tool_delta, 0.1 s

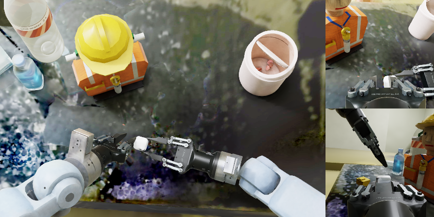R -39 1136 264, -95 12 30, 28 -12 95, 34. L -86 1100 278, 41 75 52, 89 -22 -39, 28. Camera 1231, 0 95 31, 100 0 0

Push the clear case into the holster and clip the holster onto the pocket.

R506501492498499474466 L508439487487511517535
